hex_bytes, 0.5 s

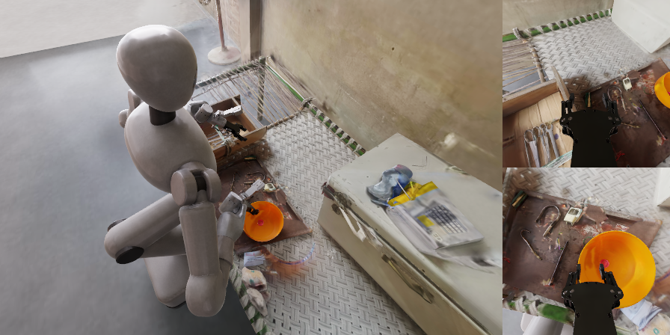R 12 1061 557, 36 85 39, 70 3 -71, 45. L -35 961 958, 78 62 5, 7 0 -100, 68. Camera 1181, 0 80 60, 100 -1 0

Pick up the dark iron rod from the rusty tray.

75358E7CF96696E6424CB800800800800800800003
